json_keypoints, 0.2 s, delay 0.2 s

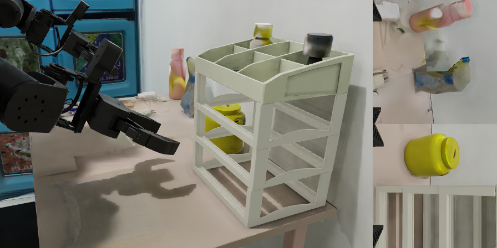R 396 -164 80, 87 4 -50, 4 -100 0, 100. L 380 244 136, 81 -9 -57, -14 -99 -3, 108. Camera 177 -774 374, 36 86 -37, 93 -37 2
{"right": {"points": [291.7, -168.0, 139.4, 393.3, -103.7, 79.8, 398.3, -223.7, 79.8]}, "left": {"points": [282.1, 255.1, 204.8, 371.2, 180.5, 134.1, 388.6, 307.1, 138.2]}}

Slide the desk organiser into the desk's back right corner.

{"right": {"points": [279.2, -171.1, 146.7, 380.6, -103.0, 87.1, 385.9, -230.7, 87.2]}}
